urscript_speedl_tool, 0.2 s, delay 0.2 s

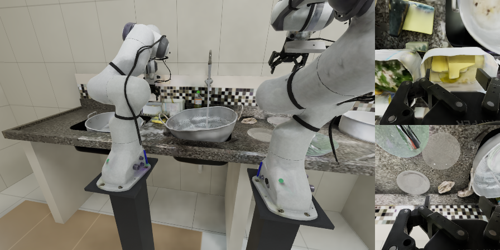R 460 55 813, 8 89 45, -98 -1 18, 88. L -295 299 1307, 2 100 2, -98 2 20, 83. Camera 628, 0 37 93, 100 0 0

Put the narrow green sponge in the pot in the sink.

speedl(in_tool([0.000, 0.000, 0.000, 0.00, 0.00, 0.00]), a=5) # right
rq_move(0) # right
speedl(in_tool([0.072, -0.117, 0.026, 0.00, 0.10, 0.13]), a=5) # left
rq_move(96) # left
